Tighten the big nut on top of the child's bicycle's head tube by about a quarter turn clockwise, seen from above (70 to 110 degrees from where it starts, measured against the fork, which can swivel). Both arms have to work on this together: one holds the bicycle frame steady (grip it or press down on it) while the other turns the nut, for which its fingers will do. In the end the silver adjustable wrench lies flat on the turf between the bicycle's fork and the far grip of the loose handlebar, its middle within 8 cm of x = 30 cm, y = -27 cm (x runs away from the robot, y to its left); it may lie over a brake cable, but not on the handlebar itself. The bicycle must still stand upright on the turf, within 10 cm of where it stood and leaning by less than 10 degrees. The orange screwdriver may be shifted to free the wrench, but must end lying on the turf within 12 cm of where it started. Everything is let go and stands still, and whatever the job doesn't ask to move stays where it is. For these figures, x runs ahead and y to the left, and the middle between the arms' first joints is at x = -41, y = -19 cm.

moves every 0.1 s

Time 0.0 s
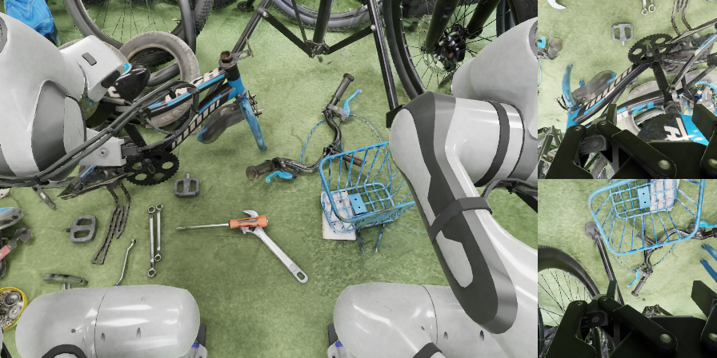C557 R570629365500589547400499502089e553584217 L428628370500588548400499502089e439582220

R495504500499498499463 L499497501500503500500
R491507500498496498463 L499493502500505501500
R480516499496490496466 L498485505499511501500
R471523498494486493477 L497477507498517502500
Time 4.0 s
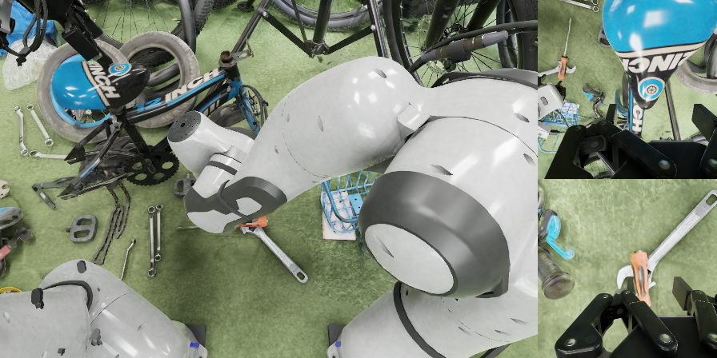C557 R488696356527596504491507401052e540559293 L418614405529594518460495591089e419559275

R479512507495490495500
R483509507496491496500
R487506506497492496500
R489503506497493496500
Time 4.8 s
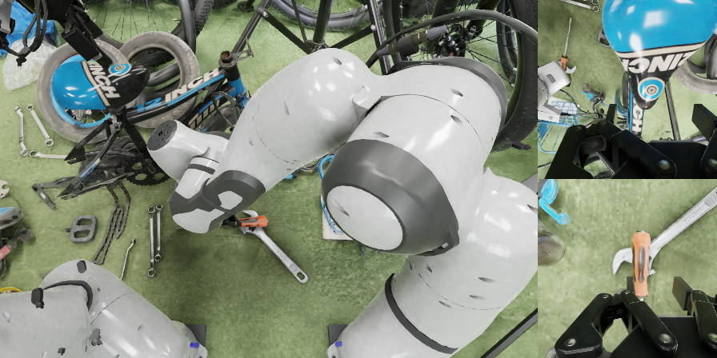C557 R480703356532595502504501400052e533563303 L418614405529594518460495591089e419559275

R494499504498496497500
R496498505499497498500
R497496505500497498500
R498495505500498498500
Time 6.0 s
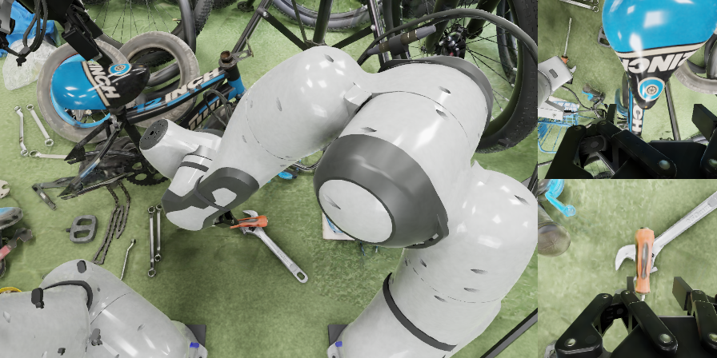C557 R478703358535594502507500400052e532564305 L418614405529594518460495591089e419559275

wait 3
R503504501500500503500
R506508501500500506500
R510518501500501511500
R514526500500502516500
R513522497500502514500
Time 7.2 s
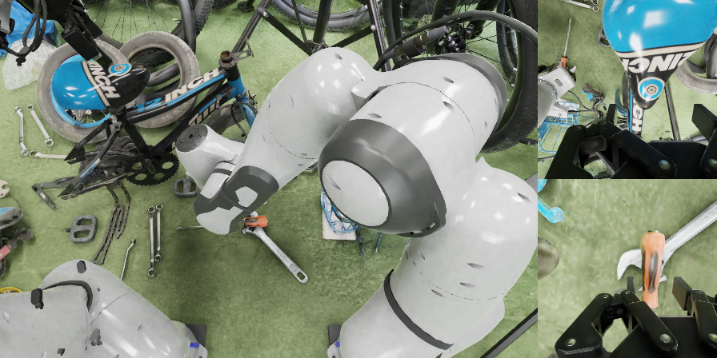C557 R483713359522598501506499400052e534564308 L418614405529594518460495591089e419559275

R504516497500502505500
R503512498500501504500
R503511499501501504500
R503511499501501503500
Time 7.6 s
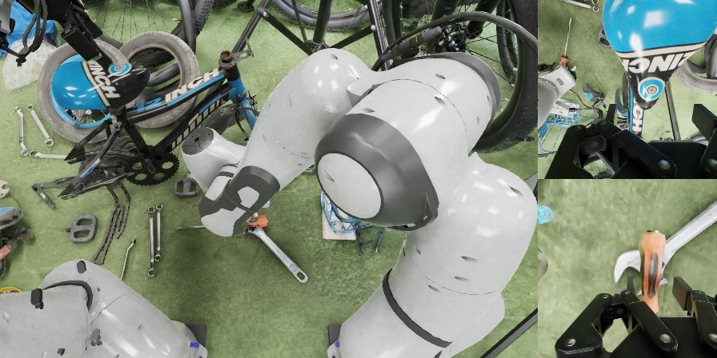C557 R483715359520598499505498400052e534565310 L418614405529594518460495591089e419559275

R503512500502501503500
R504513500502501503500
R503510499502501503500
R502507498502502502500
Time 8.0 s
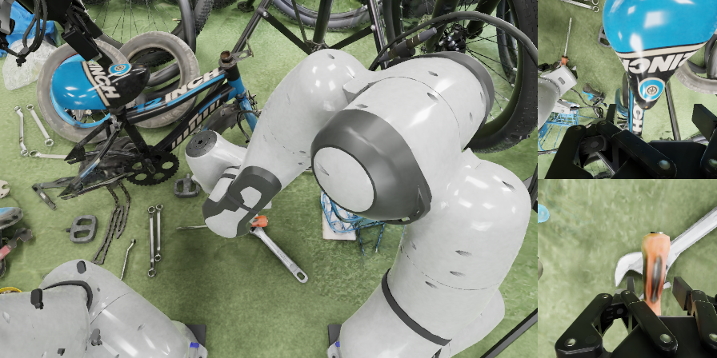C557 R484718359519598499507498400052e533566312 L418614405529594518460495591089e419559275

R501504498502502502500
R501503499502502502500
R501502499502502502500
R501502499502502502500
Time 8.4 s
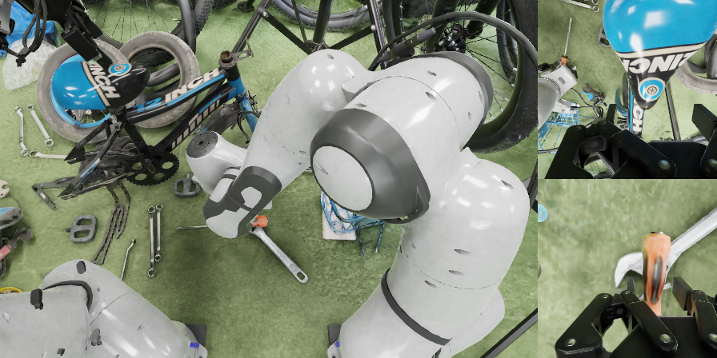C557 R484719359519598499506498400052e533567312 L418614405529594518460495591089e419559275

R501502498502502502500
R501501498
R500500498
hold
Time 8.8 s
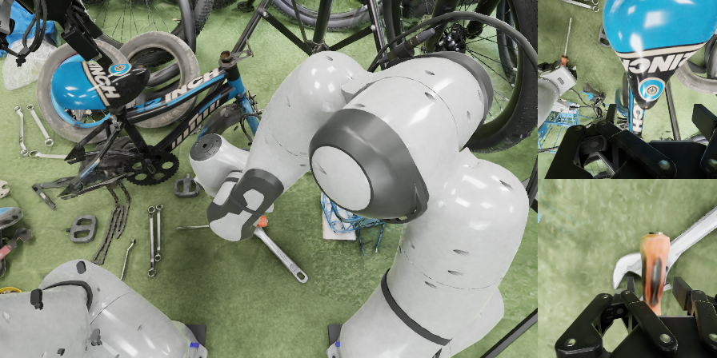C557 R484720358517598500505499400052e533567312 L418614405529594518460495591089e419559275

R500498500
R501497501
R501497501
R501497501
R501497500
R501498500
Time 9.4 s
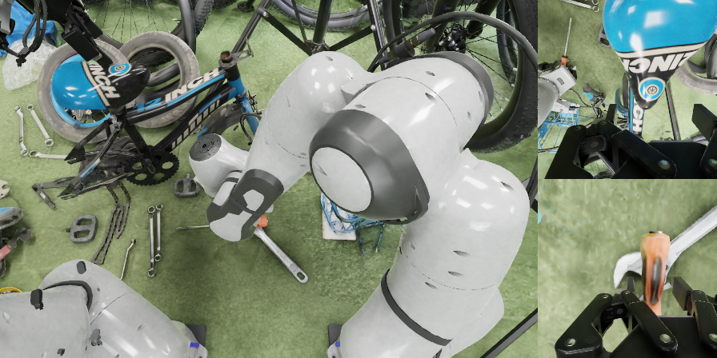C557 R484719359517599501505500400052e533566312 L418614405529594518460495591089e419559275

hold
hold
hold
hold
hold
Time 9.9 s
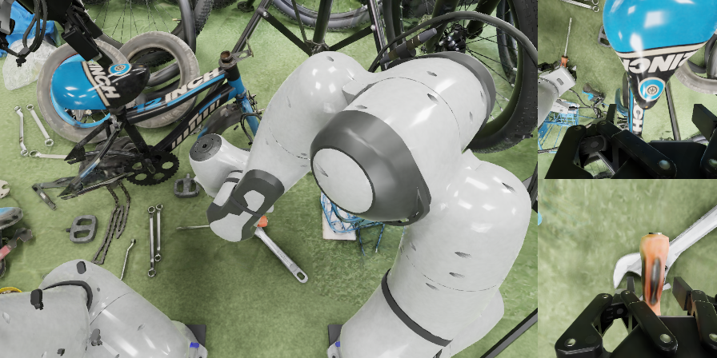C557 R484719358517598501505500400052e533566311 L418614405529594518460495591089e419559275

R500500500500500500460
R500500500500500500460
R500500500500500500460
R500500500500500500461
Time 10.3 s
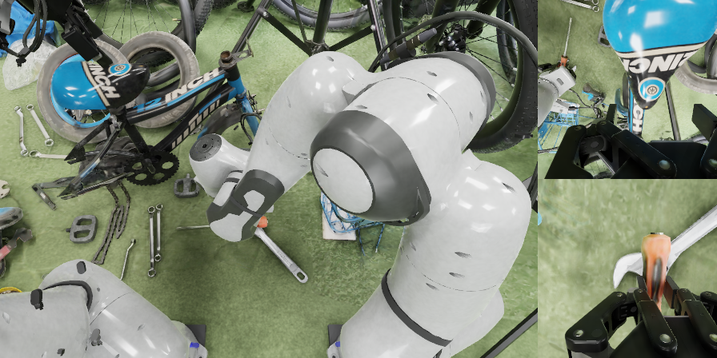C557 R484719358517598501505500400028e533566311 L418614405529594518460495591089e419559275

R500500500500500500472
R500500500500500500473
R500500500500500500473
R500500500500500500473
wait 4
R500492500500502500490
R500483500500503500490
R496480496500509500490
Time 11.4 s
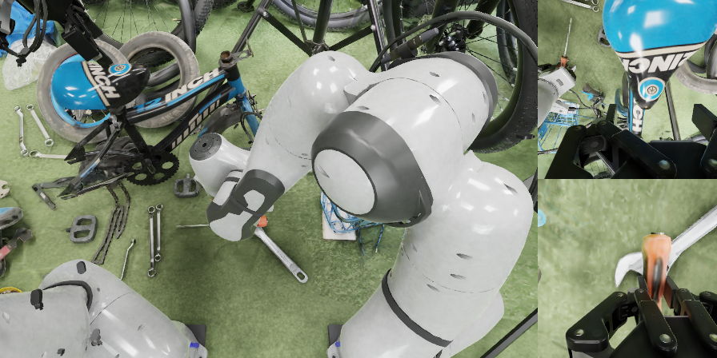C557 R484718359517599501504501400027e534566310 L418614405529594518460495591089e419559275

R492478492499515500490
R488484486499520501490
R484490483499523501490
R482495481498525501490
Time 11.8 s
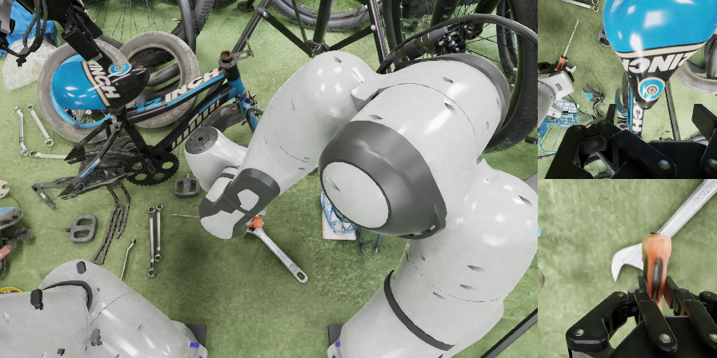C557 R481714357515599500486502401027e534564307 L418614405529594518459495591089e419559275

R481498480498526501490
R480499481498526501490
R479499482498526501490
R478499482498526501490
